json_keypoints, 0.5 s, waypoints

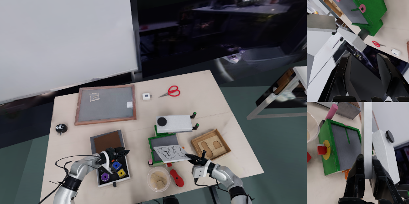R 281 -166 189, 50 78 -37, 70 -11 71, 8. L 303 132 189, 46 -75 -47, 43 66 -62, 36. Camera 73 -4 1067, 50 1 -87, 3 -100 1
{"right": {"points": [221.0, -260.4, 233.7, 271.0, -164.7, 179.6, 290.6, -167.8, 199.3]}, "left": {"points": [247.0, 222.3, 245.6, 315.1, 150.9, 171.7, 290.6, 113.8, 206.5]}}

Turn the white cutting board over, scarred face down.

{"right": {"points": [229.5, -215.5, 261.4, 242.6, -108.6, 207.6, 262.1, -111.2, 211.0]}, "left": {"points": [249.9, 242.4, 261.6, 287.2, 133.2, 218.3, 239.0, 120.8, 244.9]}}
